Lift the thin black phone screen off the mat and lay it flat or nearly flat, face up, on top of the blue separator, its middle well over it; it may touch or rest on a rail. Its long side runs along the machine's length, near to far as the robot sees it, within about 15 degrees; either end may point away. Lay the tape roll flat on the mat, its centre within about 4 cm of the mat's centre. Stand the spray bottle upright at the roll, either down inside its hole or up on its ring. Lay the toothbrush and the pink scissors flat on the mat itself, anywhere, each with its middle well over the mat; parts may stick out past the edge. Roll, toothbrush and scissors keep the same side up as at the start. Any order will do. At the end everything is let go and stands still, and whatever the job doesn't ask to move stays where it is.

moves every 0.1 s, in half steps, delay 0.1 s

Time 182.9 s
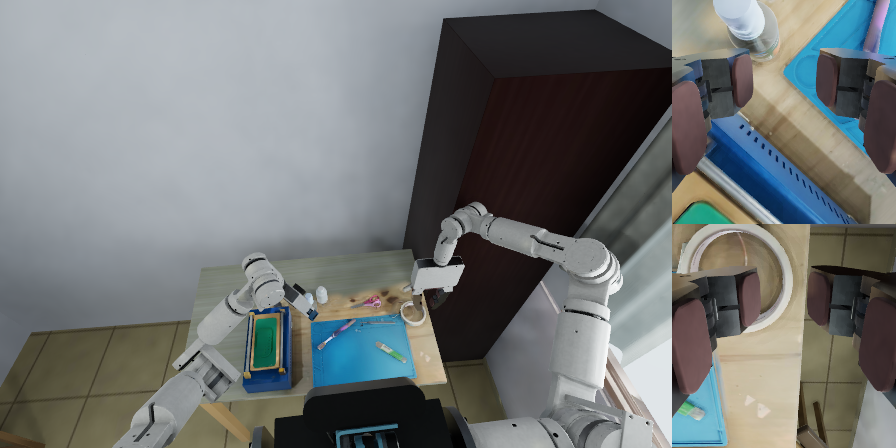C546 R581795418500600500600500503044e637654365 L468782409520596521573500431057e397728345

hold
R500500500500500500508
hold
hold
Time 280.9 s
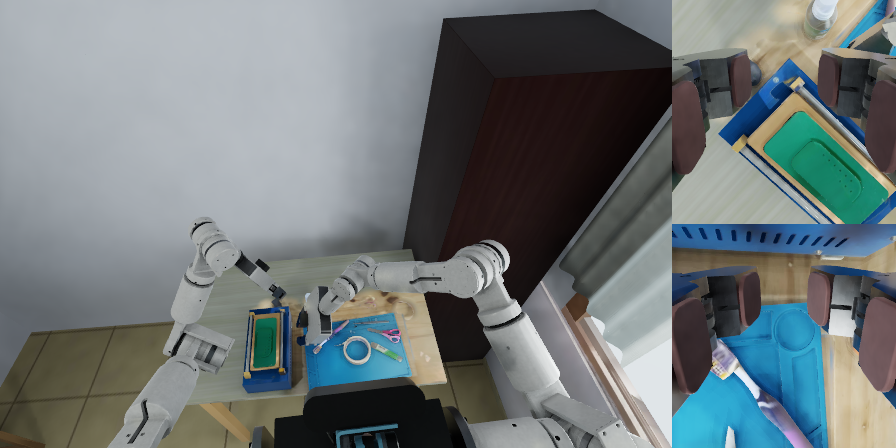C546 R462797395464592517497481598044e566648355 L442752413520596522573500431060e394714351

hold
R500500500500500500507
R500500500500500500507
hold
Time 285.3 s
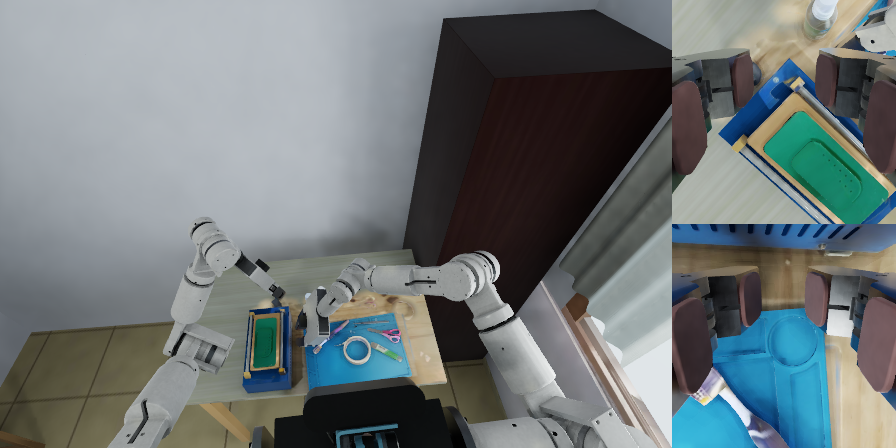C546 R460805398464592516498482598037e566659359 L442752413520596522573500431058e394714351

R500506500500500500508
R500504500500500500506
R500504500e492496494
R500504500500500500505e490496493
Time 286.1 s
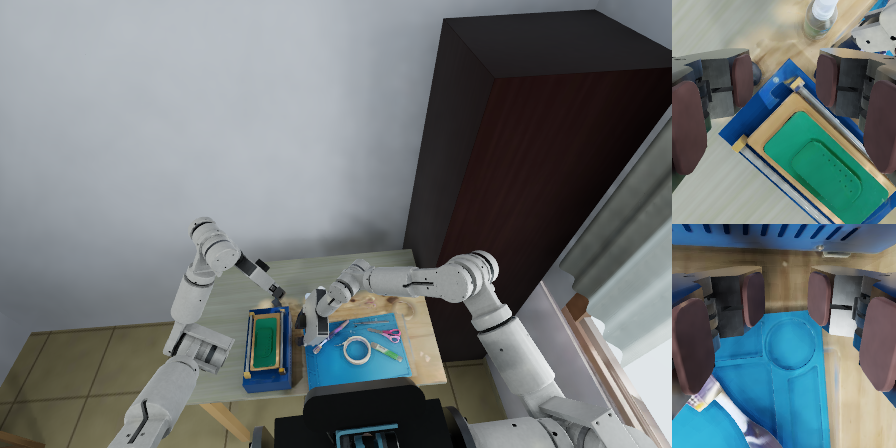C546 R459806398464592517498481598041e564659358 L442752413520596522573500431057e394714351

R503504502
R501504498
R503504502
R500500500
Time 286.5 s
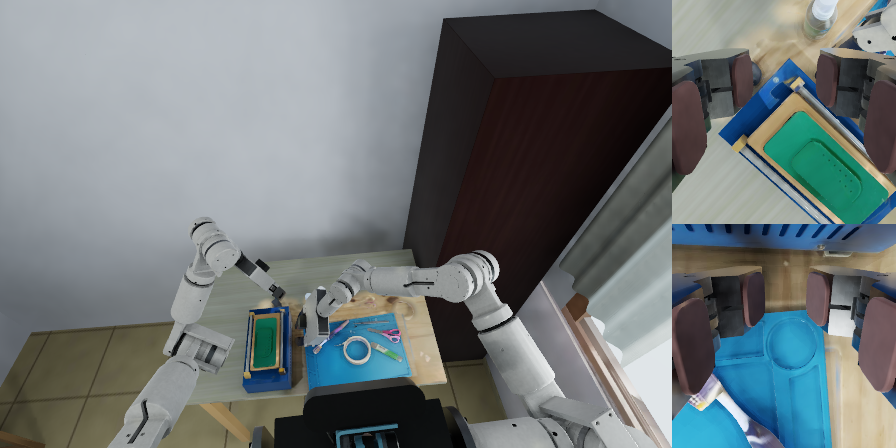C546 R459806398463592517498481598040e565659358 L442752413520596522573500431057e394714351

R500500500500500500506
R501496503
hold
hold
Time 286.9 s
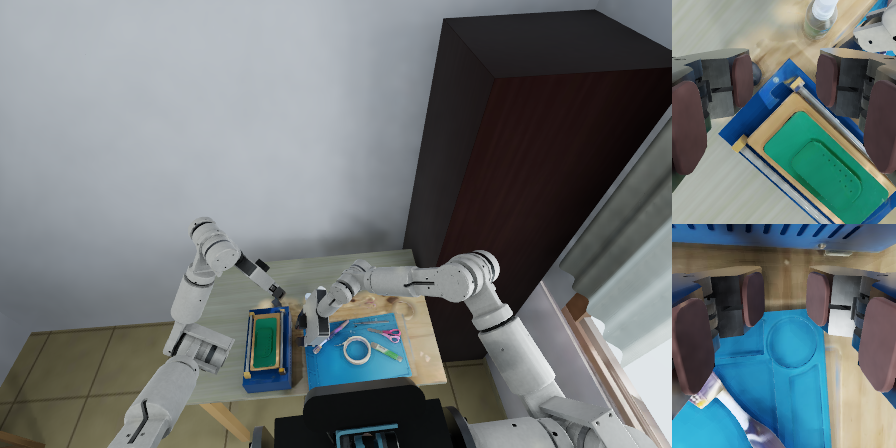C546 R459806398463592517498481598041e565659358 L442752413520596522573500431057e394714351

R501500498
R503500499
R506500502
R507500500
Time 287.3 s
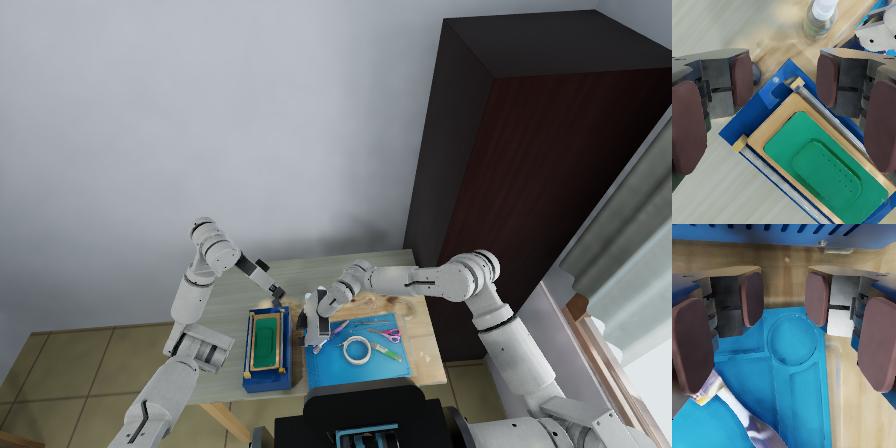C546 R460806398464592517498481598041e565658359 L442752413520596522573500431057e394714351

R508500503
R508500506
R509502504
R508500503
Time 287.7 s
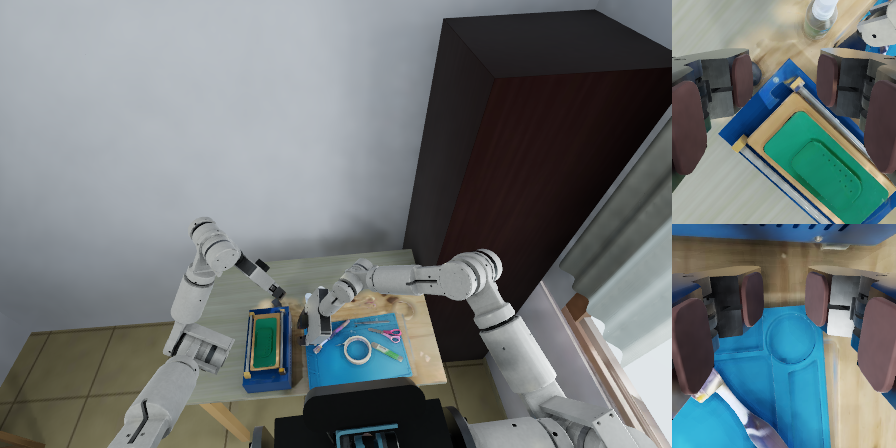C546 R461805399463591517498481598041e566658359 L442752413520596522573500431057e394714351

R507500504
R507500504
R505500503
R505500503
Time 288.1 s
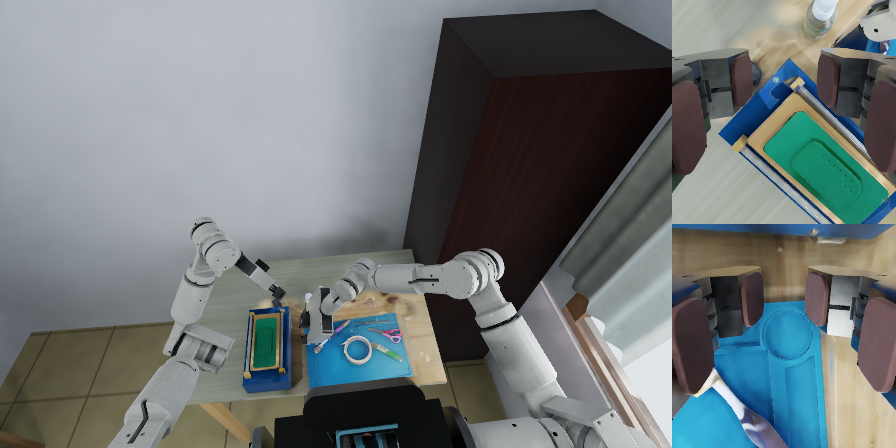C546 R462805399463591517498481598041e567658360 L442752413520596522573500431058e394714351

R506502502
R506502502
hold
R503500502e496494495
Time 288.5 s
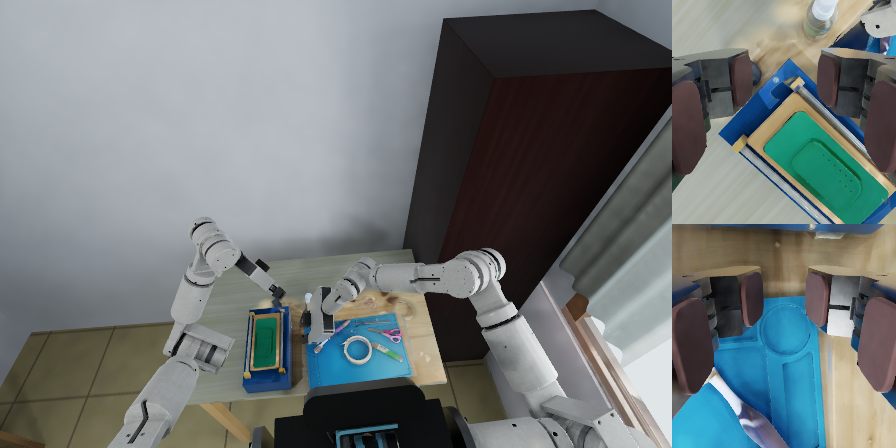C546 R463805400463591517498481598041e568658360 L442752413520596522573500431058e394714351

R503500502e496492495
R507500504
R505500503
R505500503
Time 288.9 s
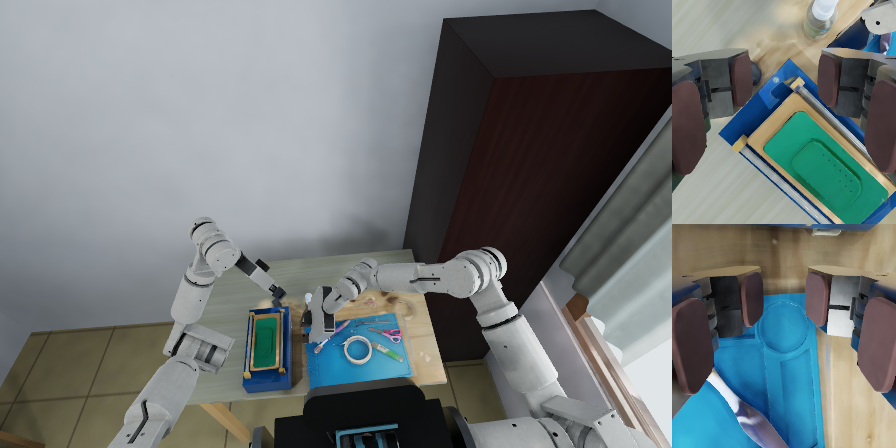C546 R463805400463591517499482598041e568657360 L442752413520596522573500431058e394714351

R506502502
R506502502
R505500503
R503500502
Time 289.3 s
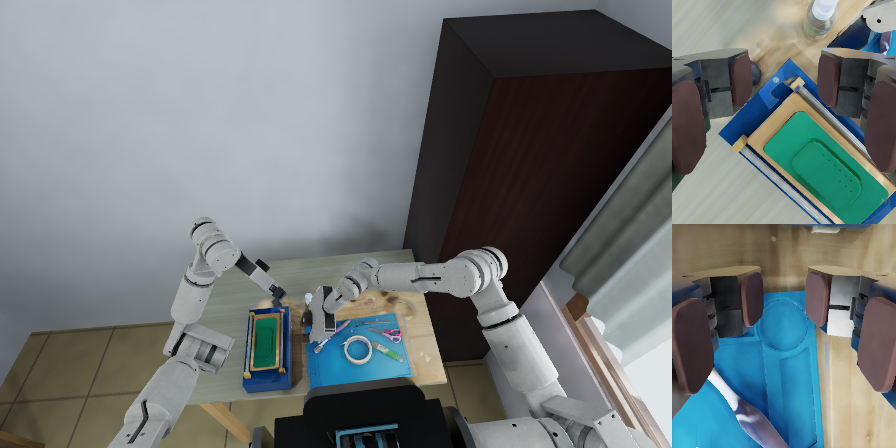C546 R464805401463591517499482598041e569657360 L442752413520596522573500431058e394714351

hold
hold
hold
hold
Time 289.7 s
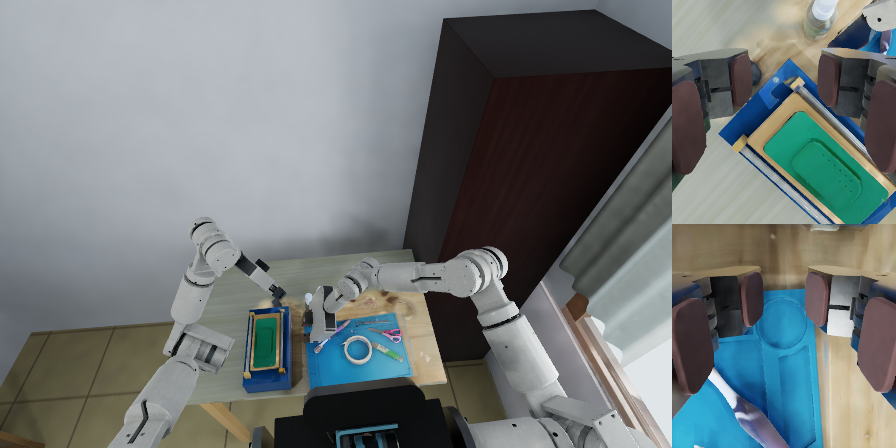C546 R464805401463591517498482598041e569657360 L442752413520596522573500431058e394714351

hold
hold
hold
hold
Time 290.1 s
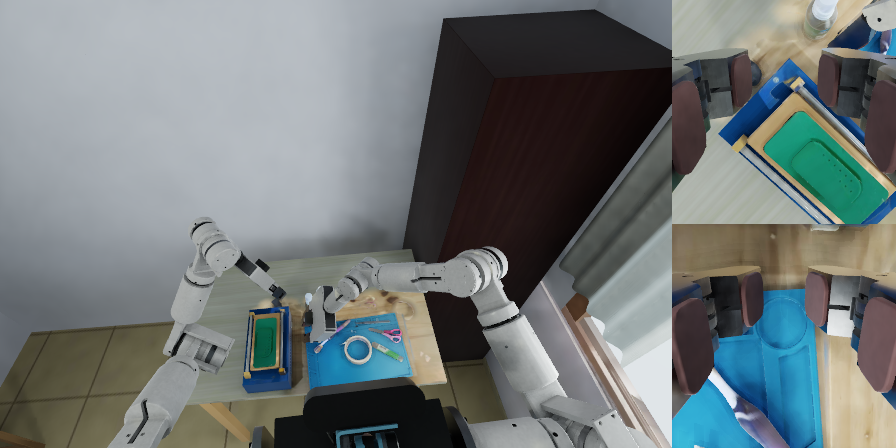C546 R464805401463591517498482598041e569657360 L442752413520596522573500431058e394714351

hold
hold
hold
hold
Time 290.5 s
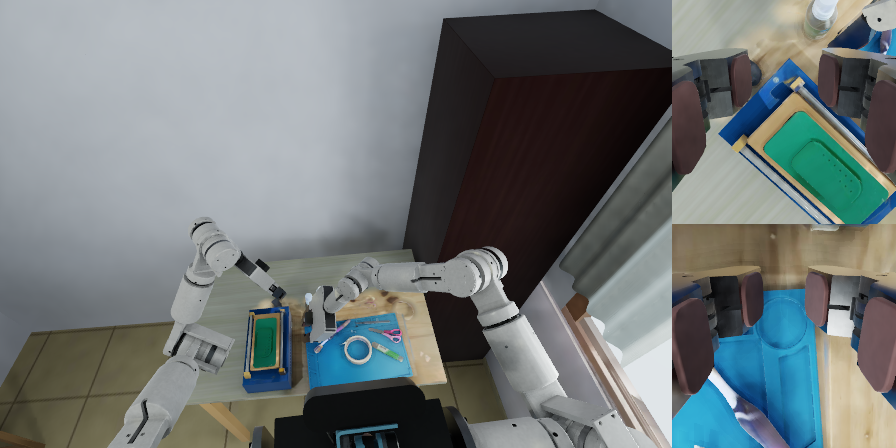C546 R464805401463591517498482598041e569657360 L442752413520596522573500431058e394714351

hold
hold
hold
hold
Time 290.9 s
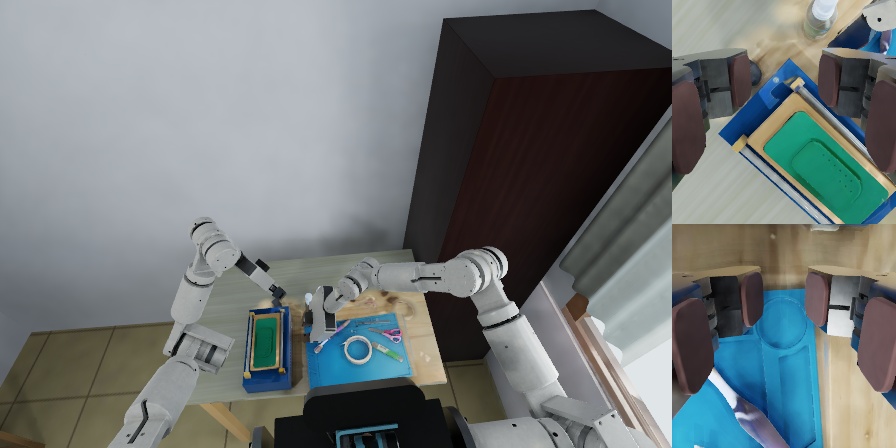C546 R464805401463591517498482598041e569657360 L442752413520596522573500431059e394714351

hold
hold
hold
hold
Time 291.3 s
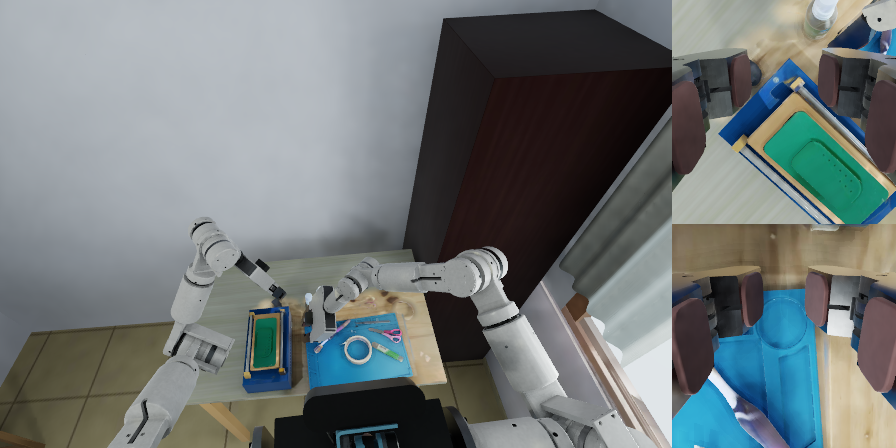C546 R464805401463591517498482598041e569657360 L442752413520596522573500431059e394714351

hold
hold
hold
hold
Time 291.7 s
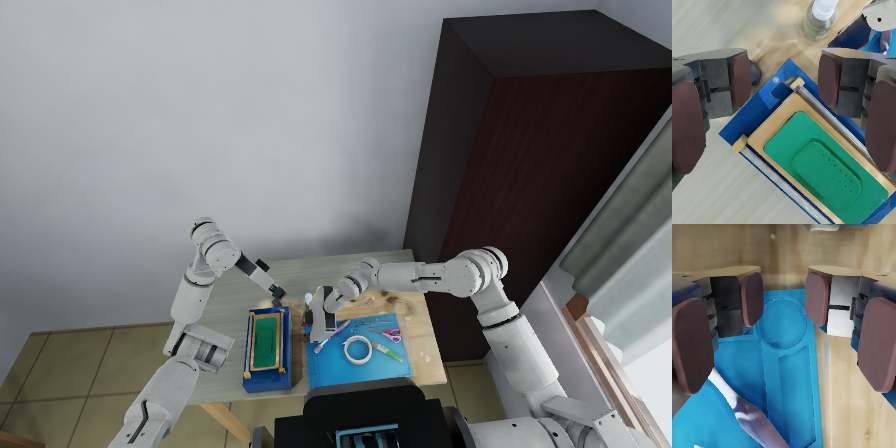C546 R464805401463591517498481598041e569657360 L442752413520596522573500431059e394714351

hold
hold
hold
hold
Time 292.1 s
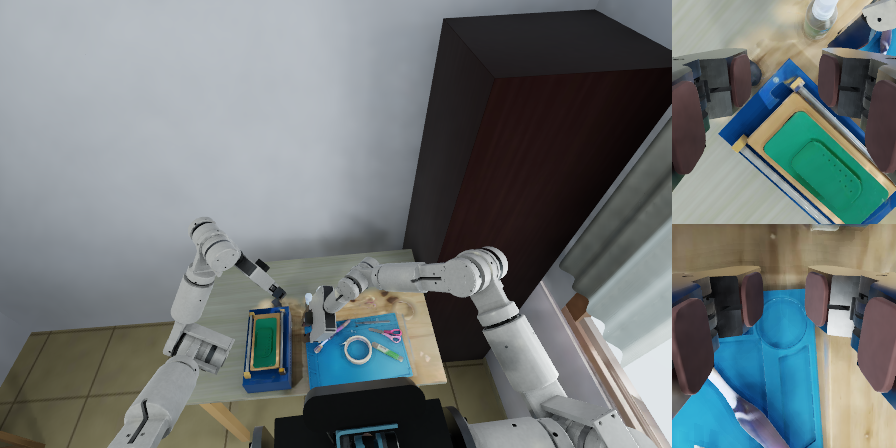C546 R464805401463591517498481598041e569657360 L442752413520596522573500431059e394714351

hold
hold
hold
hold
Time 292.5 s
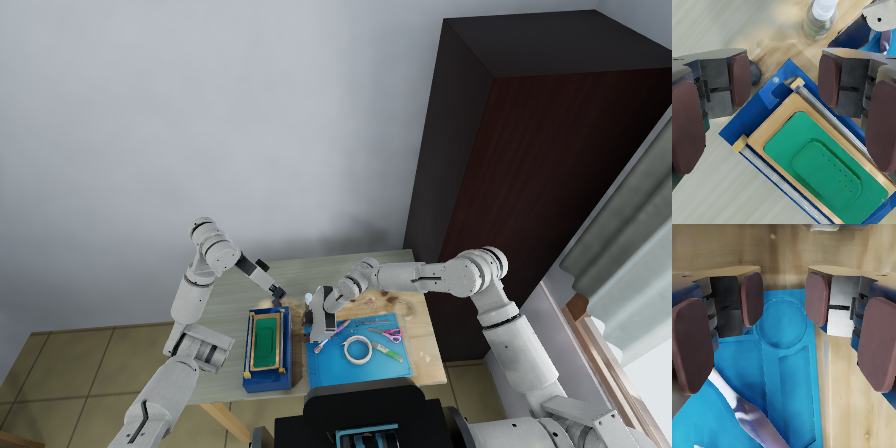C546 R464805401463591517498481598041e569657360 L442752413520596522573500431059e394714351

hold
hold
hold
hold
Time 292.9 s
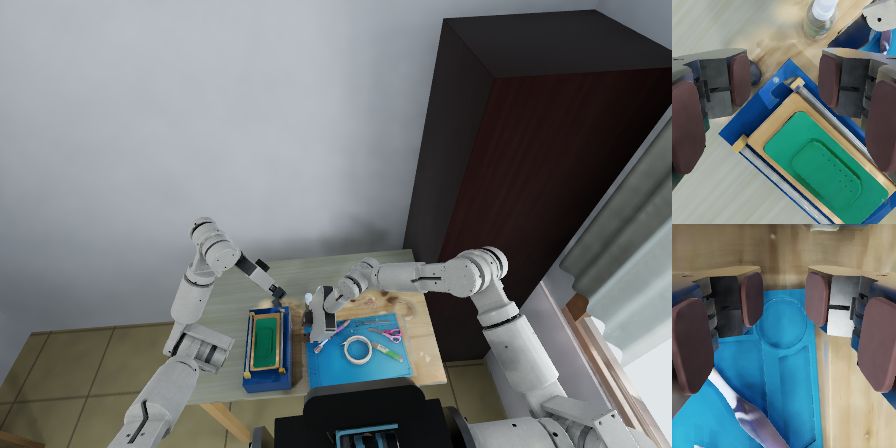C546 R464805401463591517498481598041e569657360 L442752413520596522573500431059e394714351

hold
hold
hold
hold
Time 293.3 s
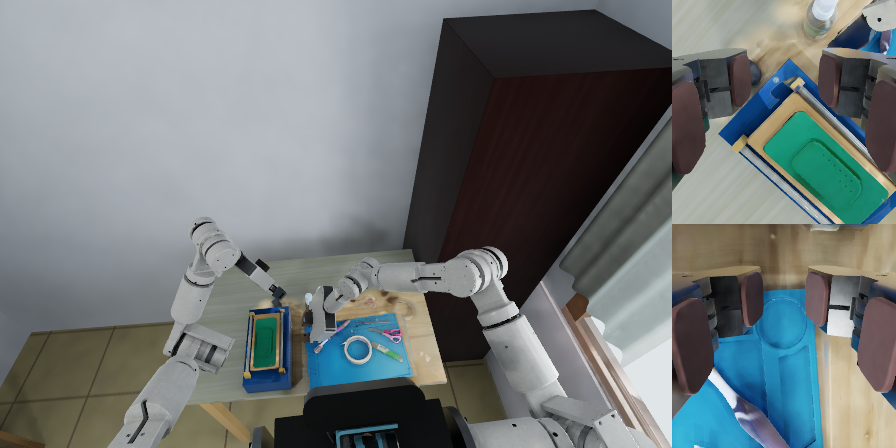C546 R464805401463591517498481598041e569657360 L442752413520596522573500431060e394714351

hold
hold
hold
R497496498
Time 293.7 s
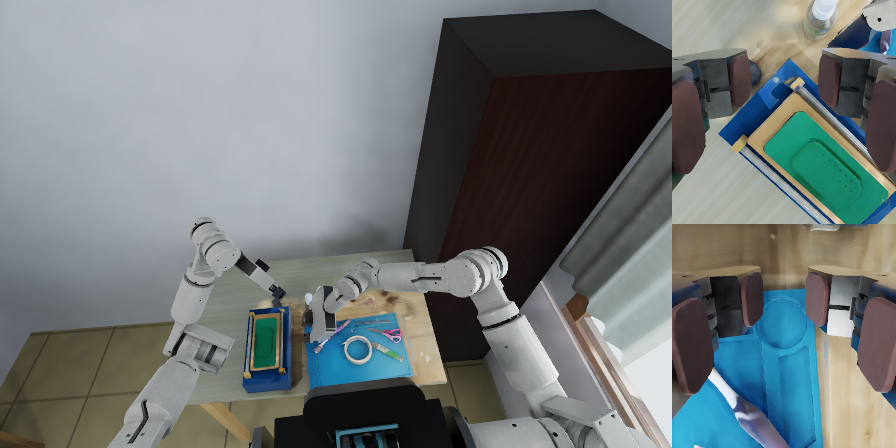C546 R464805401463591517498481598041e569657360 L442752413520596522573500431060e394714351

R493490496
R492494494501500498500
R490498493501500496500
R491500492
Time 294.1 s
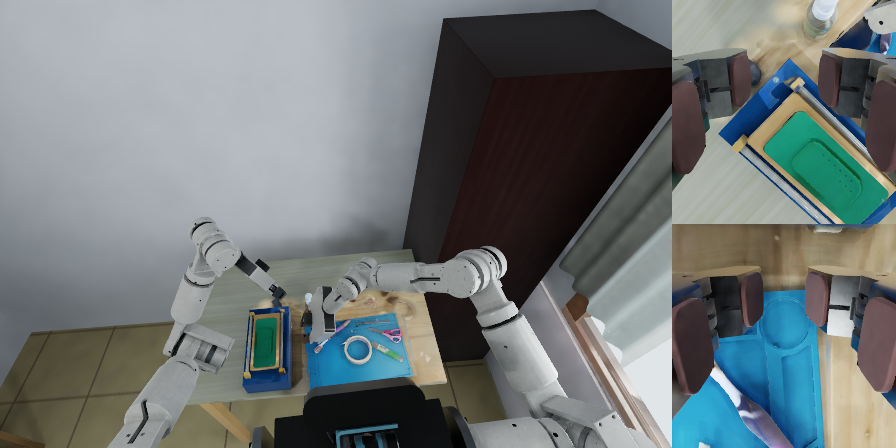C546 R464805400464592517498481598041e567656359 L442752413520596522573500431060e394714351

R492500494501500496500
R495502494
R492500494
R493500496501500498500
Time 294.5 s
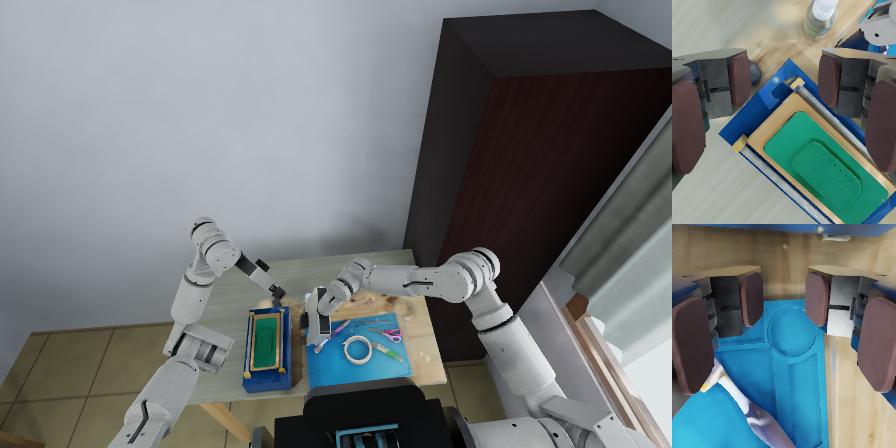C546 R462805398467593517497481598041e563656357 L442752413520596522573500431060e394714351

R495500497501500496500
R495500497
R495500497
R497500498
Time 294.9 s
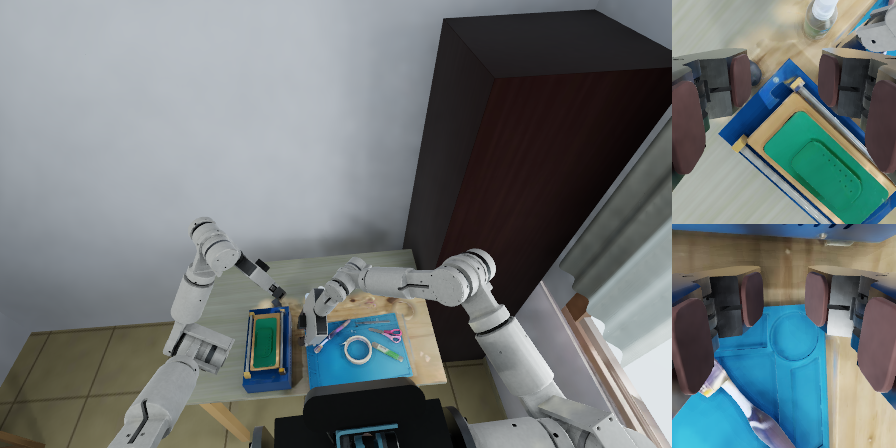C546 R461805398469593517497481598041e560656355 L442752413520596522573500431060e394714351

R497500498501500498500
R499502497
R500504500
R500504500
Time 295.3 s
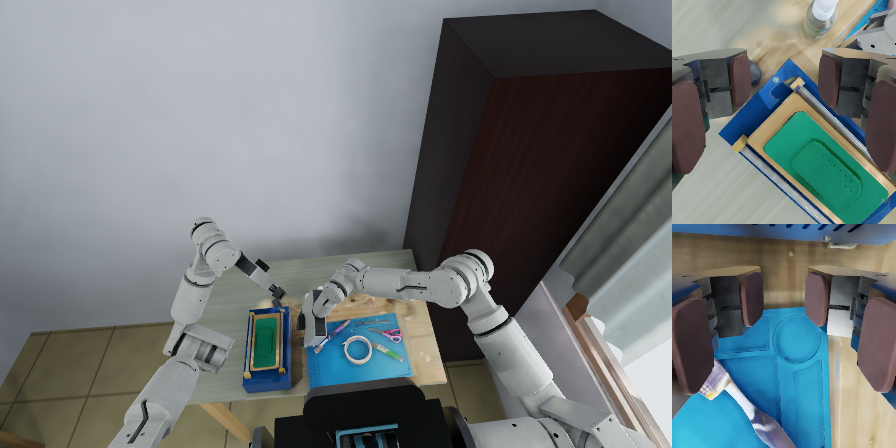C546 R461805397469594517496481598041e559657354 L442752413520596522573500431060e394714351

R498504499
R500504500
R500504500
R500504500
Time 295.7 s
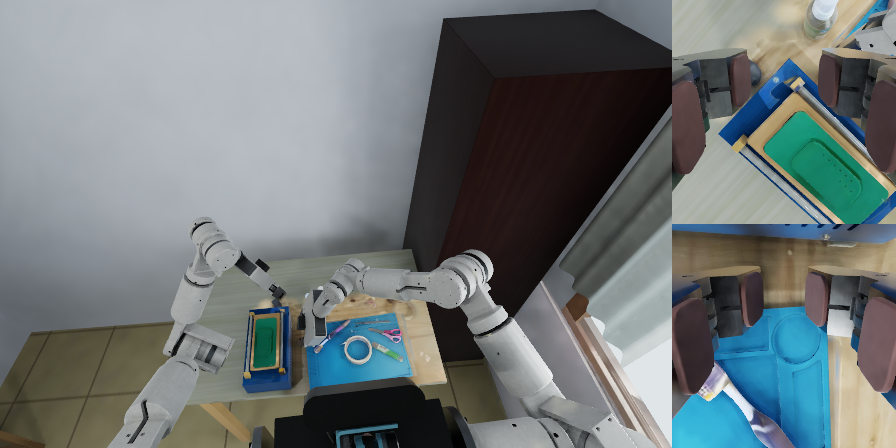C546 R461806397469594518497481598041e559657354 L442752413520596522573500431060e394714351

R501504498
R501504498
Re505508506
Re505508506
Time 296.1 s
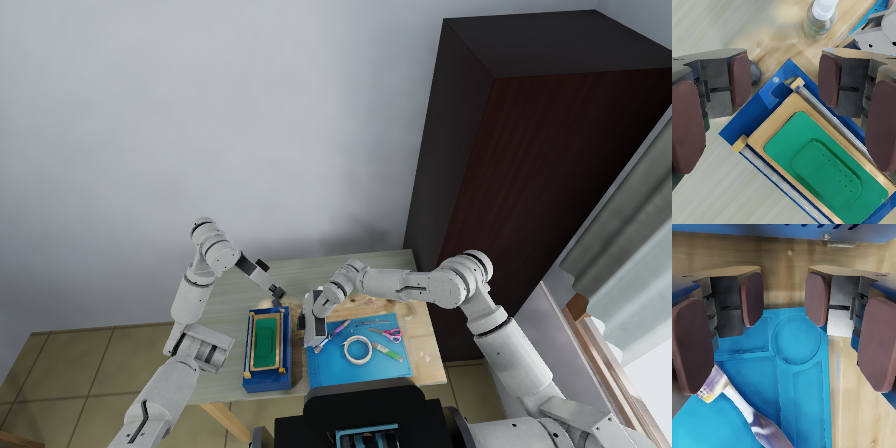C546 R461806398469594518497481598041e559657354 L442752413520596522573500431060e394714351

hold
hold
R500500500
R504490498
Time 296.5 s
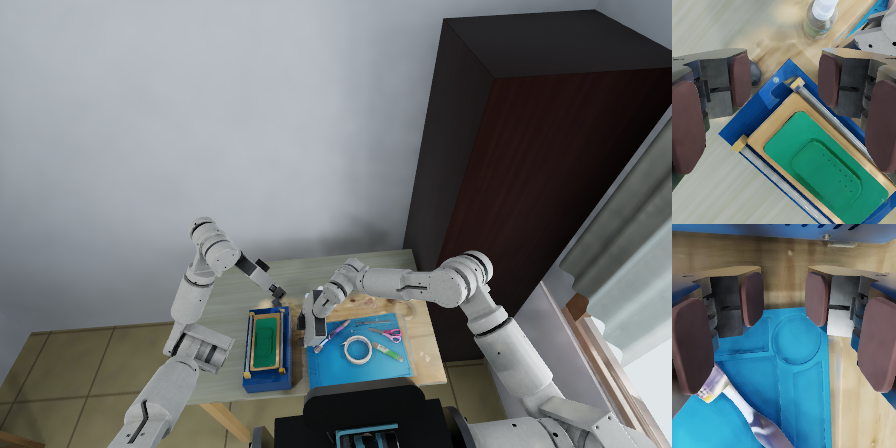C546 R461806397469594518497481598041e560658355 L442752413520596522573500431060e394714351

R508482496
R504478498
R501486498
R500496500
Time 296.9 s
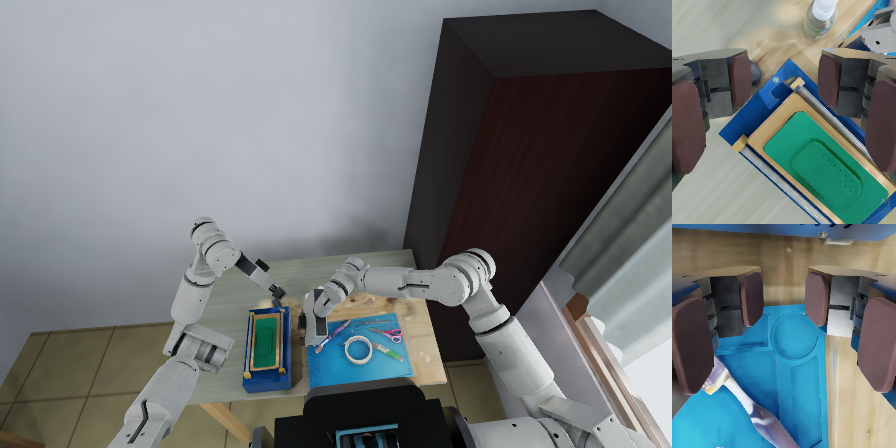C546 R462804397470594518496480598041e561656355 L442752413520596522573500431060e394714351

hold
hold
hold
hold
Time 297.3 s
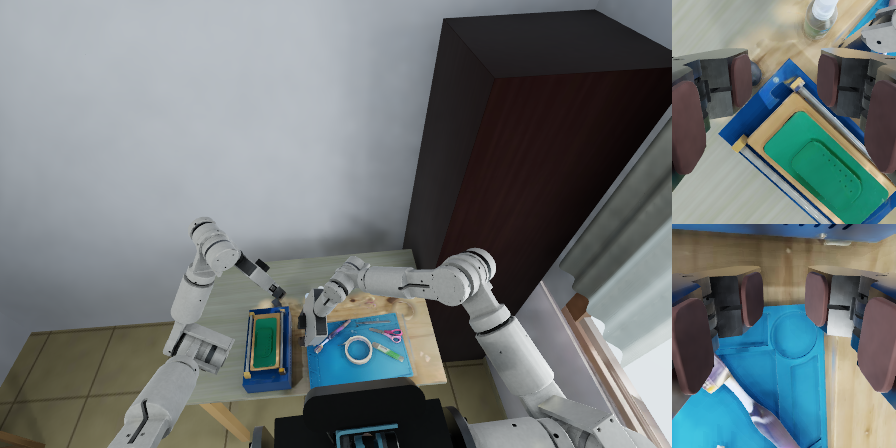C546 R462804397470594518496480598041e561655355 L442752413520596522573500431060e394714351

hold
hold
hold
hold
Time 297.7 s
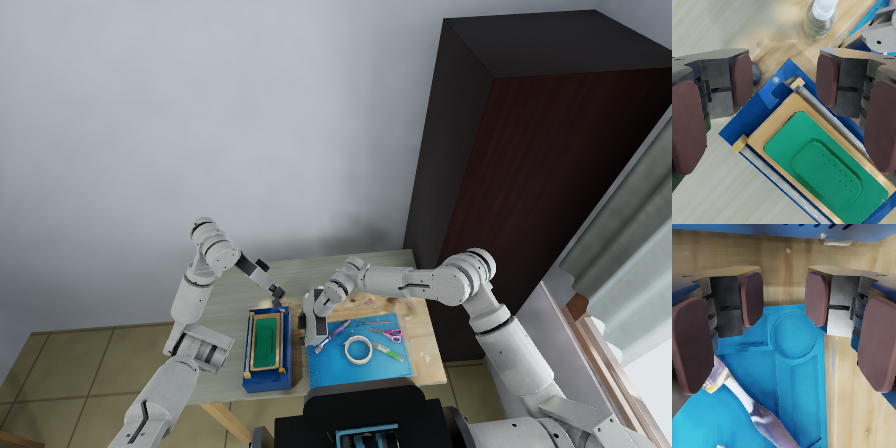C546 R462804397470594518496480598041e561655355 L442752413520596522573500431059e394714351

hold
hold
hold
hold
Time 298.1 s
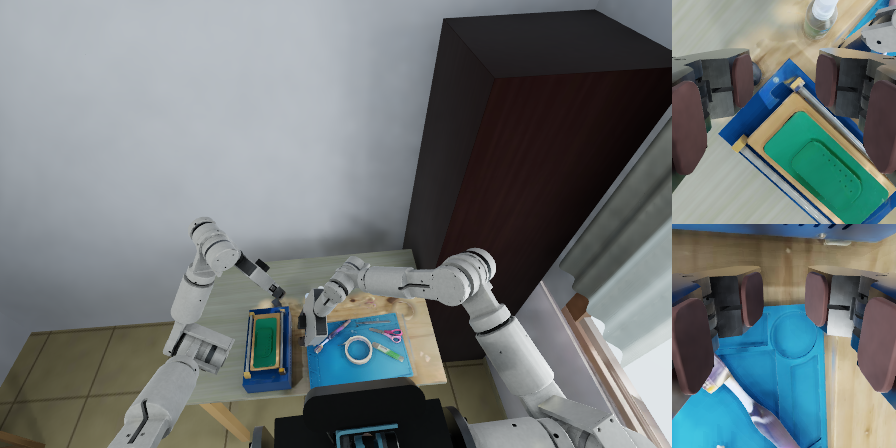C546 R462804397470594518497480598041e561655355 L442752413520596522573500431058e394714351

hold
hold
hold
hold
